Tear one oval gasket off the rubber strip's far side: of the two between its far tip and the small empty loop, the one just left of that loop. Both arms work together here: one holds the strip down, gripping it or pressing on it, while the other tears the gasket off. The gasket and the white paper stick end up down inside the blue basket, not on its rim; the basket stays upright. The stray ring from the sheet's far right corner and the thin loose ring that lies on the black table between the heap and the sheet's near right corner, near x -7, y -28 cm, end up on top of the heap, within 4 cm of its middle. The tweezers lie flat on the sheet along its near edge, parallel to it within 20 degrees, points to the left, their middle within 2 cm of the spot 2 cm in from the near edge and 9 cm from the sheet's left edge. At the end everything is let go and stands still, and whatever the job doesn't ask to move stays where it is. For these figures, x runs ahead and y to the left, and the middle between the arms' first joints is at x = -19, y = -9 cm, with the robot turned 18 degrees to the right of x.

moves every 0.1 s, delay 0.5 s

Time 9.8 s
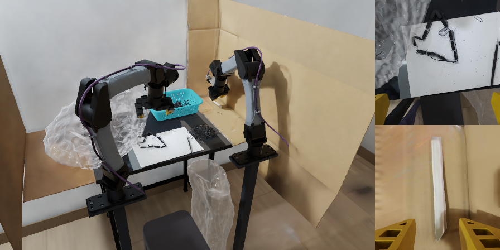C533 R544686608501587549592480535036 L467649500487590541596500529093

R501511513
R502516517
R503519519499501500500
R504517514
R504514510
R506511505
R506511504
R507514501
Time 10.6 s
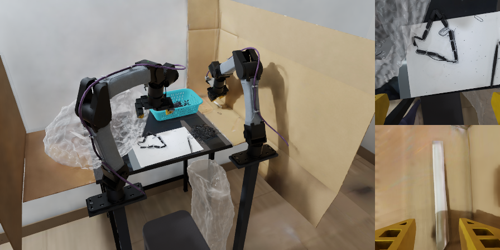C533 R543690612501588548591480535036 L467649501487590541596500529093

R508517499
R509519495
R509521490
R510520489497501499500
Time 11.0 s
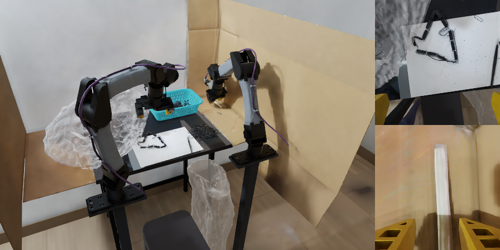C533 R542694615501588548591480535036 L467649501487590541596500529093

R509517491497501499500
R508512493
R509512493
R509512492497500499500
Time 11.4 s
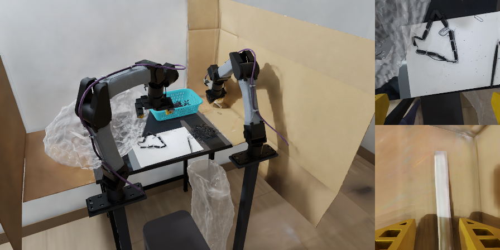C533 R541695616500586550592480534036 L467649501487590541596500529093

R509512492497500499500
R509511492497501499500
R508511491496500499500
R508511490495500499500
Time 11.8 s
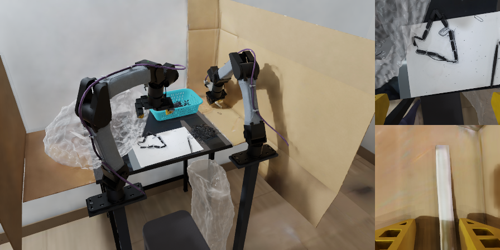C533 R541697615500586550592480534036 L467649501487590541596500529093

R508511490495500499500
R508511489495500498500
R508511489495500498500
R508511489494500498500
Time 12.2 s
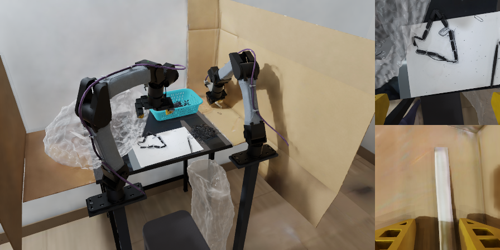C533 R541697616500585552592480534036 L467649501487590541596500529093

R507511489494500498464 L499509502503498499490
R507511489494500498464 L497518504506496499490
R506509491495500498486 L494529507511493499477
R502510489494500499500 L494528515519491497483
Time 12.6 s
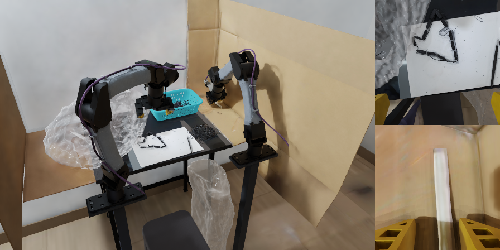C533 R542697616500585552592480534036 L467649500487590541596500529093

R502510489494500499500 L495524521526489495474
R502509490495500499500 L497522526529488494483
R502508491495500499500 L499521528530488494475
R502508491495500499500 L499521530530487493483
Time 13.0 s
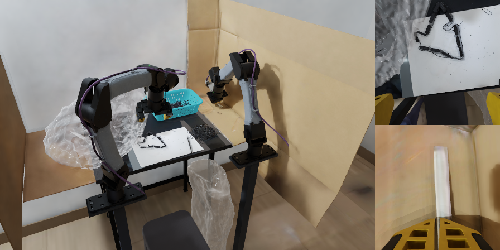C533 R543697616501585553592479533000 L465656499484591538595505530080

R500500490495500499500 L500520530531487493474
R499491489495500499500 L499519531532487493483
R497481489495499499500 L500517530530488493480
R494471488496499499500 L500517529528488494488
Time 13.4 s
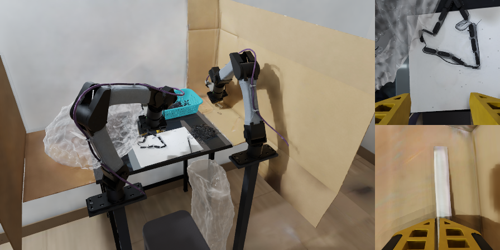C533 R543697616501585553592479533000 L461671499478586546593504537048

R486459488498491500500 L503509526525490494487
R478447492502483501500 L504502524523491494494
R463428496507471502500 L505493520519493494500
R449409503513461504500 L504489516515495494500
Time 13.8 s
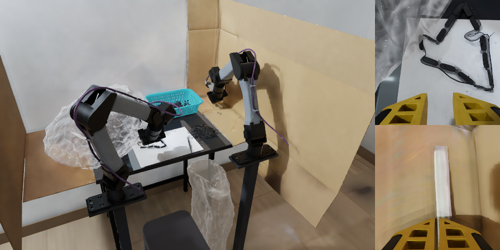C533 R543697616501586551592479533000 L458684502474577559589496545016

R428401509517452507500 L503487512512496495500
R415402508519447508500 L501490509510497497500
R405422504518446508500 L500490507508497498500
R401440498516447507500 L500491506507497498500
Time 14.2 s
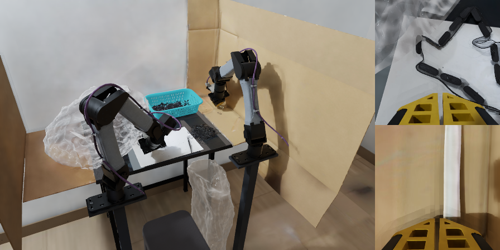C533 R545697606503593537588480542000 L457693506470568567586489550000

R402456498514450506500 L500492505506497498500
R405470499512452506500 L501494503504498499500
R417483499511456506500 L501496502503499499500
R427488500511459507500 L501498500
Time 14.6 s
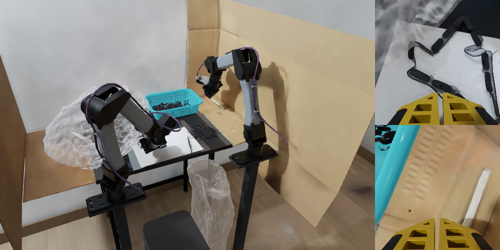C533 R529681604485592535564482575000 L458692508471565570585483550000

R441499502511471508500
R449508505511482509500
R459510507512490510500
R463511512513494511500
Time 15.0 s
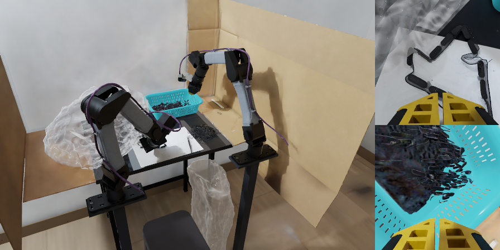C533 R504676601468591525522481596000 L458690509470562573583479552000

R466504517513495512500
R466495521514496513500
R467483522515496513500
R468479520514497513500
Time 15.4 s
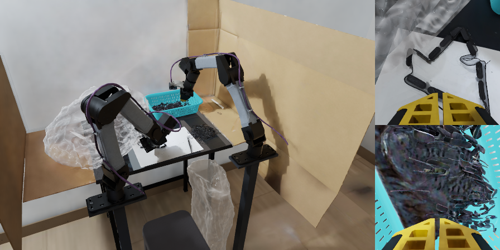C533 R493686597465593513497485599000 L458690510470561573583479552000

R471479517512497511500
R472479516512497511500
R473479515511497510500
R473480515511497510500
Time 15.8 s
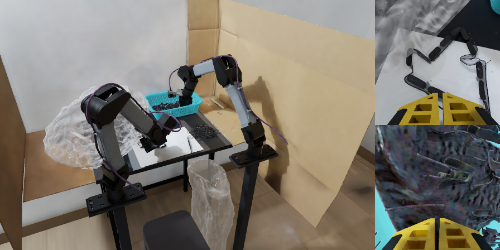C533 R492695596465593512495485599000 L458690509470561573583479552000

R475480514511497510500
R479482514509498509500
R485484514508499507500
R491486512506500505500
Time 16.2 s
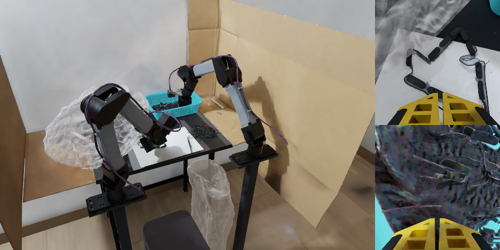C533 R491695597463592514495483598000 L458690509470561574583478551000

R494488509505500504500
R496490507503500502500
R498492505
R499493503
